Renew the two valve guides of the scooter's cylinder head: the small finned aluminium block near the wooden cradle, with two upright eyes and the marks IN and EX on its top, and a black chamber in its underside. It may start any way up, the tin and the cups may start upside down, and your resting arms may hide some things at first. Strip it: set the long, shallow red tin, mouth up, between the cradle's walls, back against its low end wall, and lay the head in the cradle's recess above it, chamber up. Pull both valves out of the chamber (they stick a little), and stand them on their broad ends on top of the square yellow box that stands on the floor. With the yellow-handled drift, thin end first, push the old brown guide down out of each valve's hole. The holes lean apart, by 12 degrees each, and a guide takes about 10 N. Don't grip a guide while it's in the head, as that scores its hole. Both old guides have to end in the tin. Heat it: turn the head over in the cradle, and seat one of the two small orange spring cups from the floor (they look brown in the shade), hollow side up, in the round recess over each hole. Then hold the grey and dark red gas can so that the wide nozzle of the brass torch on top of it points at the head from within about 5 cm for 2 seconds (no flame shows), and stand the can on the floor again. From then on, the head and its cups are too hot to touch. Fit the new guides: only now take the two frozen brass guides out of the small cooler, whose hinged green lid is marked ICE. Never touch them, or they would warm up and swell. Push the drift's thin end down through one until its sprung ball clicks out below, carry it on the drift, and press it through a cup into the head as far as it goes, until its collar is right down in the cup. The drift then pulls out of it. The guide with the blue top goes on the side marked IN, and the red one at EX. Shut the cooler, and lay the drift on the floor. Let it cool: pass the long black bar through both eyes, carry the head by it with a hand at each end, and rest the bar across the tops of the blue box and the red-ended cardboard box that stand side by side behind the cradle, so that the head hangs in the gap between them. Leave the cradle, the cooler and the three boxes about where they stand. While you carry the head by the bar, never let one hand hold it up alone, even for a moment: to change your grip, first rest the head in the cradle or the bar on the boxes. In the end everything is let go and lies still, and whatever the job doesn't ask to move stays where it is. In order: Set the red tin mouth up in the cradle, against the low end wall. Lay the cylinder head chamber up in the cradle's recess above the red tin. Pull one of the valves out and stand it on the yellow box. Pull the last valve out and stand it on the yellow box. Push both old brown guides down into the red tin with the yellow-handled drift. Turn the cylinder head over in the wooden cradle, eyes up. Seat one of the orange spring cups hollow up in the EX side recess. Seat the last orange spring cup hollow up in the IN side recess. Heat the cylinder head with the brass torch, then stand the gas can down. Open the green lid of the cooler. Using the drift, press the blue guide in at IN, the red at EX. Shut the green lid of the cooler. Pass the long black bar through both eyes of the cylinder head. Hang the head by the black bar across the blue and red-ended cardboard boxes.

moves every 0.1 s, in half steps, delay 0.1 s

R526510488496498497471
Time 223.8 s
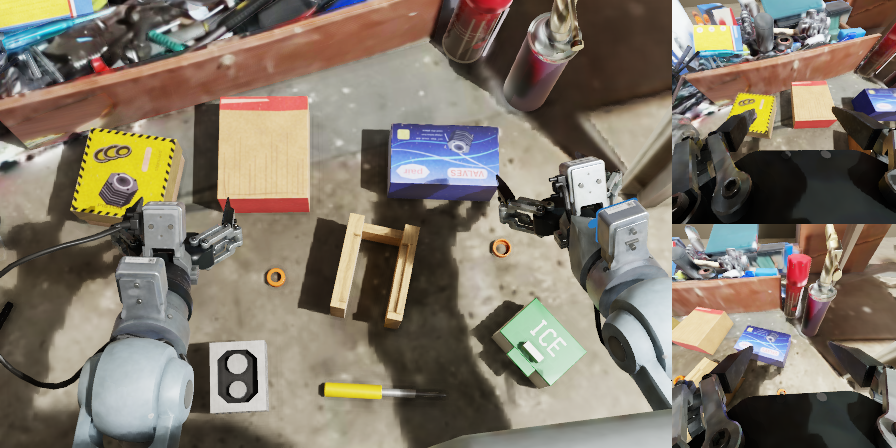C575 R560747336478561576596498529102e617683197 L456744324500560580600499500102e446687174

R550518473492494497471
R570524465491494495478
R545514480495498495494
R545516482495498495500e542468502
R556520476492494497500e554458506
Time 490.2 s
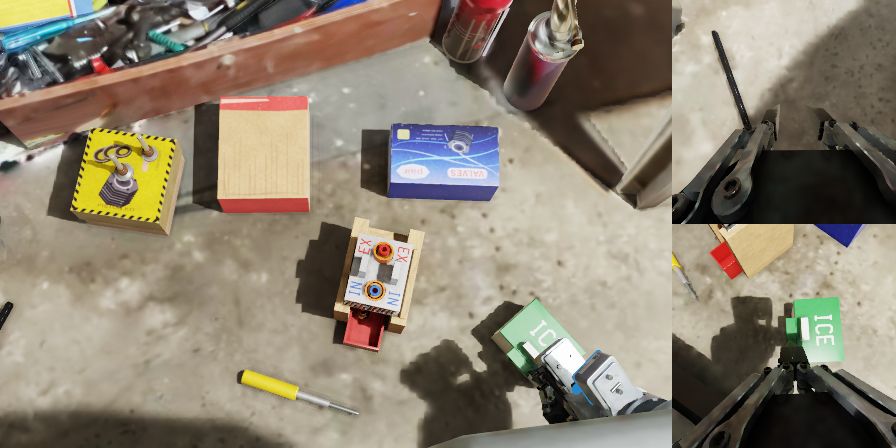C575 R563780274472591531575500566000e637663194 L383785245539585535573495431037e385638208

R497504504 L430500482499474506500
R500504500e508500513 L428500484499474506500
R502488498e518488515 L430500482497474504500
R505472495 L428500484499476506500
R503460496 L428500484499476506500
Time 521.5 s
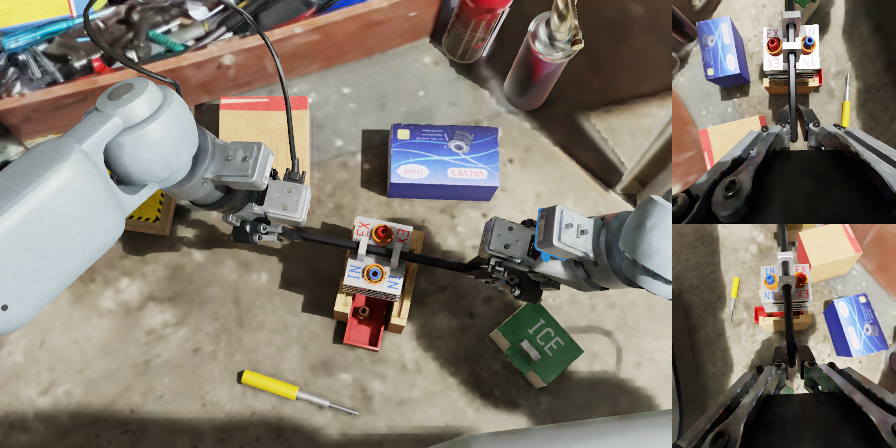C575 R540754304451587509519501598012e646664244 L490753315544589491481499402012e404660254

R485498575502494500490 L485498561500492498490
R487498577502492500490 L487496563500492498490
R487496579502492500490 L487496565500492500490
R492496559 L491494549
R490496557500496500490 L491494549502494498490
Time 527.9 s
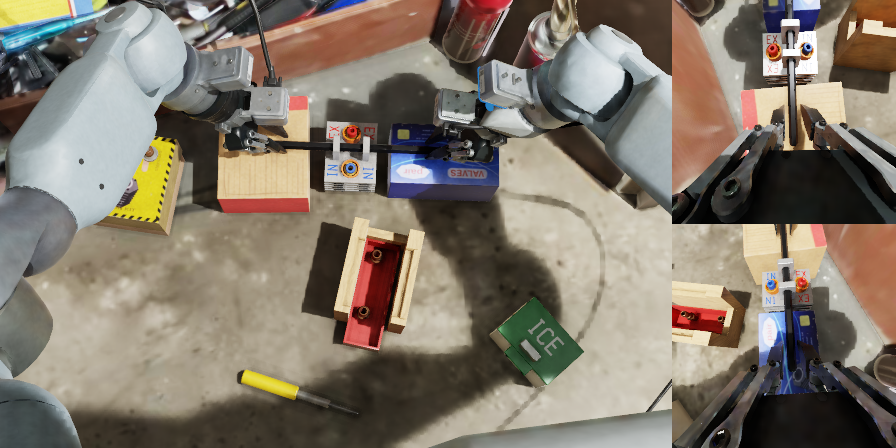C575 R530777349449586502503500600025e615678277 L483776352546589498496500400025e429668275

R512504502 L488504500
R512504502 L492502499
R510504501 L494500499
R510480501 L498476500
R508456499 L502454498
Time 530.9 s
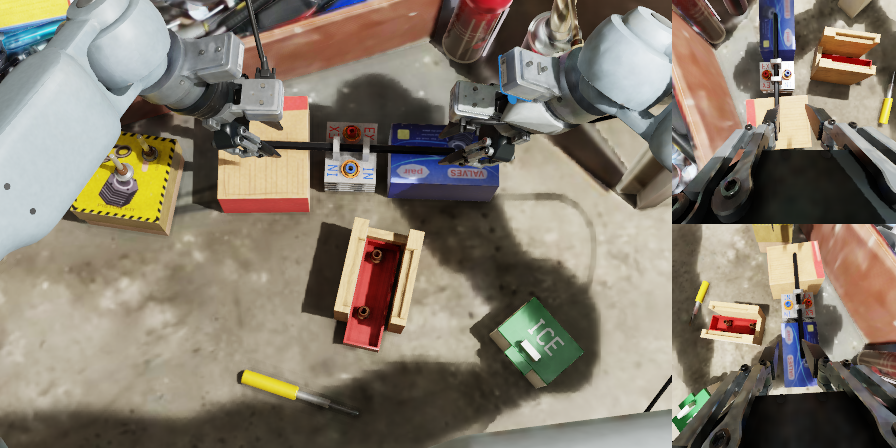C575 R533755341450587501503500600035e628671273 L483754344545589498497500400036e413661267

hold
hold
hold
hold
hold
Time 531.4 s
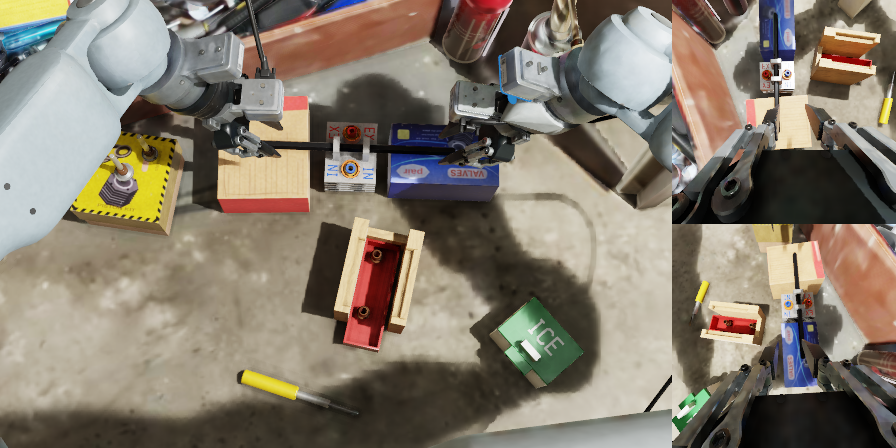C575 R533755341450587501503500600035e628671273 L483754344545589498497500400036e413661267

done
